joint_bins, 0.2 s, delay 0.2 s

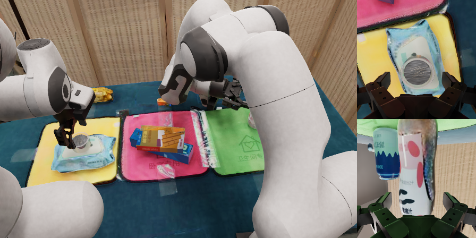R joints 25 50 -6 -96 -46 68 -73, 466 -299 128, -47 -89 -1, 89 -47 0, 85. L joints 8 -14 -2 -163 -1 150 64, 357 291 115, 0 0 -100, -98 20 0, 85. Camera -183 -1 771, 66 -3 -75, -7 -100 -2

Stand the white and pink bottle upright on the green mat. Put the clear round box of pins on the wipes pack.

129 132 129 137 129 123 126 254 128 121 128 130 128 119 128 255
